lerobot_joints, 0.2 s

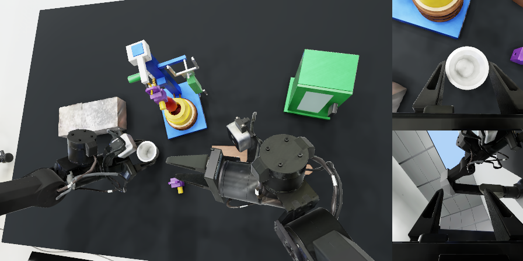R joints 31 80 -53 -25 49 84, 310 -54 274, 13 99 -9, -38 -3 -92, 56. L joints -31 96 -51 -14 -8 30, 356 103 59, 36 -54 -76, -83 -55 0, 56. Camera 302 -190 703, 17 24 -96, 5 -97 -23
{"right_j1.pos": 31.2, "right_j2.pos": 79.7, "right_j3.pos": -52.7, "right_j4.pos": -25.1, "right_j5.pos": 49.1, "right_j6.pos": 84.3, "right_grip.pos": 60, "left_j1.pos": -30.7, "left_j2.pos": 95.6, "left_j3.pos": -51.0, "left_j4.pos": -13.5, "left_j5.pos": -8.0, "left_j6.pos": 30.2, "left_grip.pos": 60}

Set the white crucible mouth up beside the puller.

{"right_j1.pos": 31.2, "right_j2.pos": 79.7, "right_j3.pos": -52.7, "right_j4.pos": -25.1, "right_j5.pos": 49.1, "right_j6.pos": 84.3, "right_grip.pos": 61, "left_j1.pos": -30.4, "left_j2.pos": 96.6, "left_j3.pos": -50.3, "left_j4.pos": -15.2, "left_j5.pos": -8.2, "left_j6.pos": 30.1, "left_grip.pos": 16}
